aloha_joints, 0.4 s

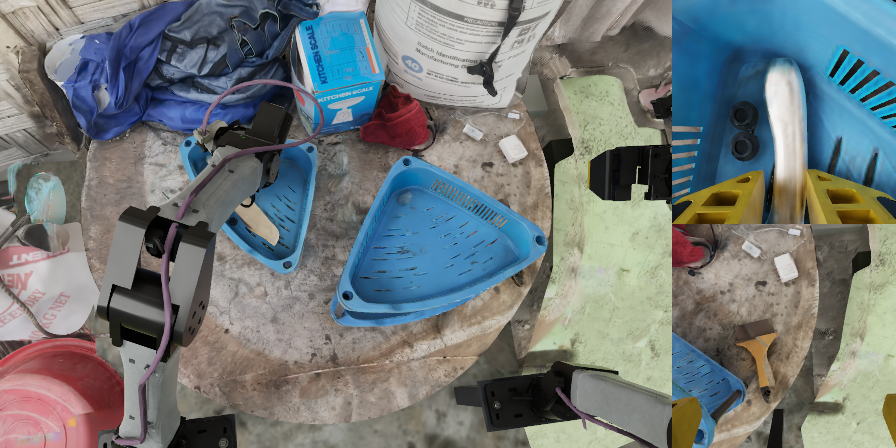R joints -13 77 96 -82 -5 -10, 277 -362 302, 46 -2 -89, -4 -100 0, 94. L joints -24 128 91 -43 -28 -55, 447 192 17, 35 36 -87, 57 -81 -11, 21. Camera 65 92 832, 32 -10 -94, -12 -99 7
[-0.423, 2.233, 1.596, -0.746, -0.493, -0.965, 0.22, -0.232, 1.346, 1.681, -1.433, -0.086, -0.176, 1.00]

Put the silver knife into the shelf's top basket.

[-0.482, 2.118, 1.669, -0.936, -0.492, -0.976, 0.00, -0.232, 1.346, 1.681, -1.433, -0.086, -0.176, 1.00]
